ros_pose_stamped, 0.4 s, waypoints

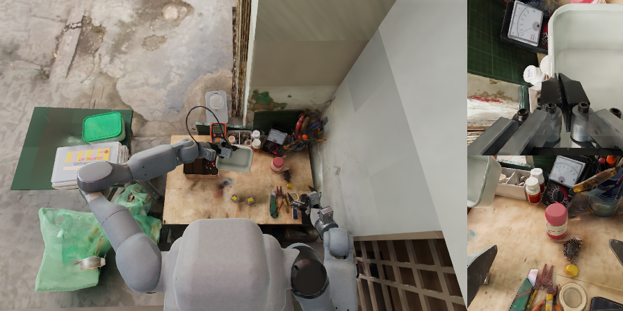R 295 -320 260, 78 25 -58, 29 -96 -2, 101. L 521 -56 219, 28 -75 -60, -79 17 -59, 3. Camera 60 -19 1337, 35 -1 -94, -2 -100 0
right_pose: {position: {x: 0.2947, y: -0.3195, z: 0.2595}, orientation: {x: -0.880, y: -0.127, z: -0.452, w: 0.074}}
right_gripper: {position: 0.1014}
left_pose: {position: {x: 0.5214, y: -0.0556, z: 0.2190}, orientation: {x: 0.472, y: -0.759, z: 0.440, w: 0.087}}
left_gripper: {position: 0.0027}

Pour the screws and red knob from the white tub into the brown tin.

left_pose: {position: {x: 0.5048, y: -0.1014, z: 0.1820}, orientation: {x: 0.567, y: -0.708, z: 0.386, w: 0.168}}
left_gripper: {position: 0.0000}
